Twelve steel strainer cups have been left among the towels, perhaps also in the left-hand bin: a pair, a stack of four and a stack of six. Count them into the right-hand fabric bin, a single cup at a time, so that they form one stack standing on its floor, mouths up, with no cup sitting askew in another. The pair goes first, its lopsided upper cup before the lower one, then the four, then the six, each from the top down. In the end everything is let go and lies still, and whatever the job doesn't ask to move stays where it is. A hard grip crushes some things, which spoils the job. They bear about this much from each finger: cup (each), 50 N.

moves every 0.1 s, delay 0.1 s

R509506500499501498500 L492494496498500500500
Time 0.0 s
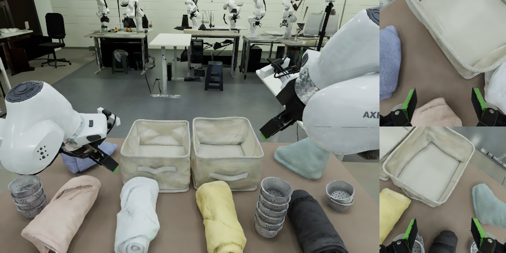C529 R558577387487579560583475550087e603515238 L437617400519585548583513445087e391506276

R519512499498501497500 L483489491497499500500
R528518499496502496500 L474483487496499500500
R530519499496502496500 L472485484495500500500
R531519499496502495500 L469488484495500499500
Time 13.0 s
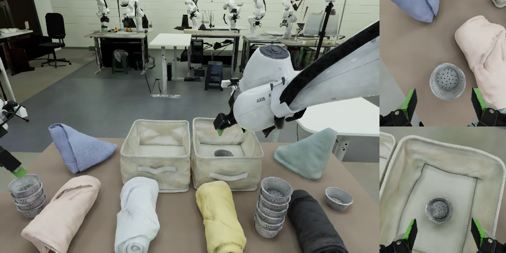C529 R540600428485586548596500529087e591510296 L386605376518594529585500447087e379517241

R522491475499497500500
R524492476
R526496474500498500500
R525500473500497500500
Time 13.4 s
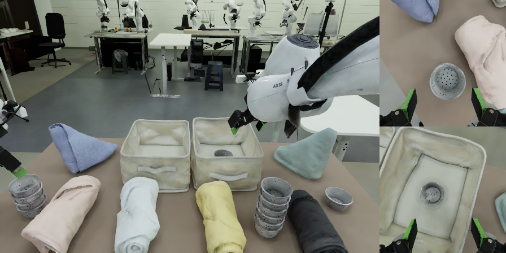C529 R550597418484587547595500532087e593507282 L386605376518594529585500447087e379517241

R525503474500496501500
R525503475501497501500
R526504476501497501500
R527506476500497500500
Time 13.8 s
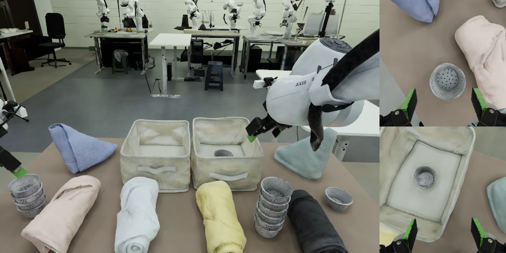C529 R561598408482587547593500537087e595507271 L386605376518594529585500447087e379517241

R528507478
R528508479500497500500
R527509481500496500500
R528510482500497501500
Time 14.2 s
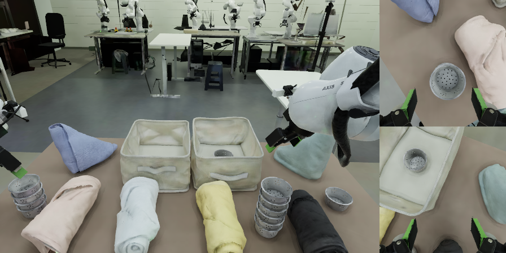C529 R572601401481587546592500540087e598507263 L386605376518594529585500447087e379517241

R529511484500498501500
R529512484501497501500
R529512487501497500500
R529514488501497500500
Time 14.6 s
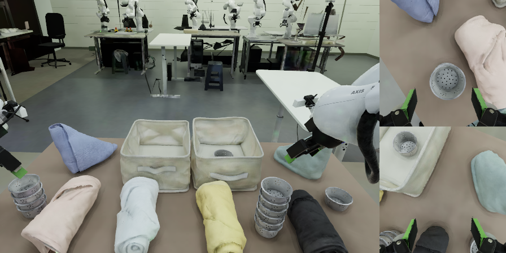C529 R586607394478587545590500543087e602508258 L386605376518594529585500447087e379517241

R529515490500497500500
R529515490500497501500
R529515491
R528516492
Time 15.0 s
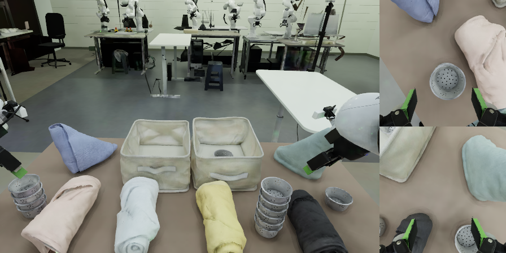C529 R597612391477587544589500546087e605509257 L386605376518594529585500447087e379517241

R528518493
R526518494
R516512496
R511510497
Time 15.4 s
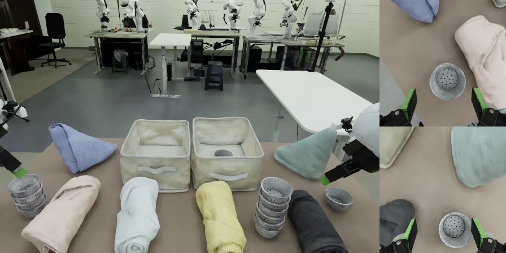C529 R609620387477587544589500546087e608508259 L386605376518594529585500447087e379517241

R511510497
R514513497
R511510498
R505506499
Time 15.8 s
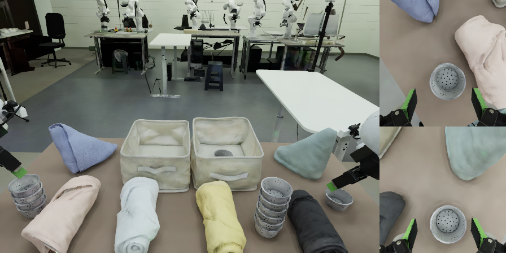C529 R614623386477587544588500547087e609508261 L386605376518594529585500447087e379517241

R504506499
R502506499
R503508500
R503507500
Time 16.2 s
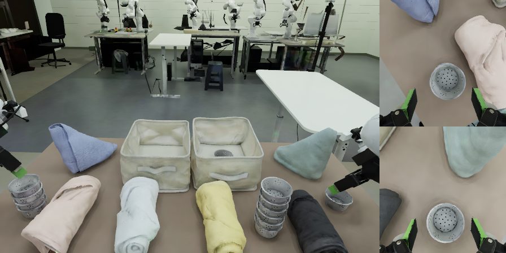C529 R615626386477587544588500547087e610508262 L386605376518594529585500447087e379517241

R503507499
R503506499
R502504500
hold
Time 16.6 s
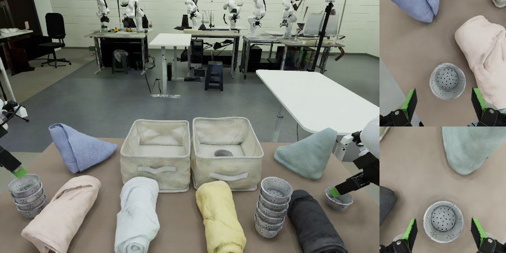C529 R616628385476587544588500547087e610508264 L386605376518594529585500447087e379517241

hold
hold
hold
R499507500
R498511500
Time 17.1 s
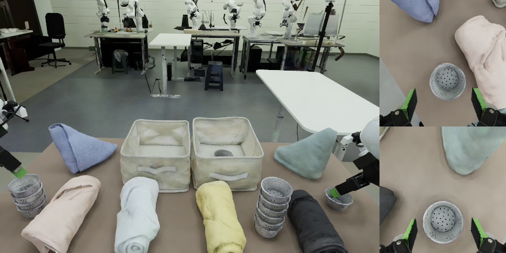C529 R616628386476587544588500547087e611508265 L386605376518594529585500447087e379517241

R497513500
R498507501
R499505500
R501506500
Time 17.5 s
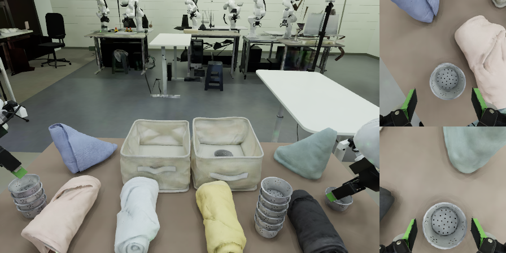C529 R616632386476587544588500547087e611508269 L386605376518594529585500447087e379517241

R500508500
R500508500
R500505501
R500503501500499500460
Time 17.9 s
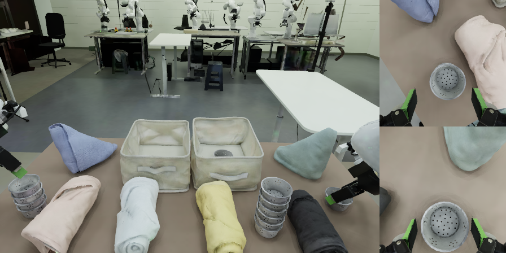C529 R616635386477587544588500547087e612508271 L386605376518594529585500447087e379517241

R500501501500499500460
R499501500500500500460
R500500500500500500460
R499500500500500500460
